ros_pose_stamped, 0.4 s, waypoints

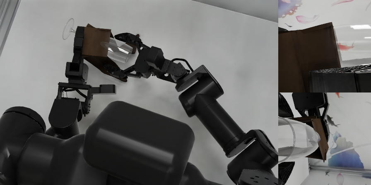R 357 182 191, 12 97 -20, 99 -12 1, 91. L 386 275 229, 98 18 8, 9 -2 -100, 8. Camera 59 -5 1301, 17 5 -98, 27 -96 0
right_pose: {position: {x: 0.3574, y: 0.1817, z: 0.1911}, orientation: {x: -0.578, y: -0.513, z: -0.477, w: 0.418}}
right_gripper: {position: 0.0912}
left_pose: {position: {x: 0.3856, y: 0.2752, z: 0.2287}, orientation: {x: -0.528, y: 0.425, z: -0.481, w: 0.555}}
left_gripper: {position: 0.0079}

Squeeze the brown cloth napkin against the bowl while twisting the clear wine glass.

right_pose: {position: {x: 0.3556, y: 0.1888, z: 0.1566}, orientation: {x: -0.581, y: -0.514, z: -0.472, w: 0.417}}
right_gripper: {position: 0.0916}
left_pose: {position: {x: 0.3849, y: 0.2772, z: 0.2447}, orientation: {x: -0.527, y: 0.426, z: -0.481, w: 0.556}}
left_gripper: {position: 0.0000}
